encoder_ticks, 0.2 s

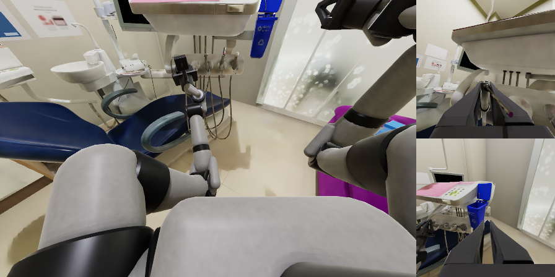R joints -32 16 38 -143 53 82 0, 533 -249 1040, 97 25 8, 25 -97 0, 11. L joints -2 -29 0 -109 -23 -10 5, 662 174 890, 77 27 58, 22 -96 16, 17. Torso joints 280. Base. Camera 65 59 1017, 70 -1 -72, -1 -100 0
1688,2229,2478,426,2656,2977,2052,11,2028,1723,2051,802,1783,1936,2108,17,280,0,0,2048

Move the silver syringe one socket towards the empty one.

1688,2229,2478,426,2656,2977,2052,12,2026,1722,2053,812,1784,1928,2110,0,280,0,0,2048
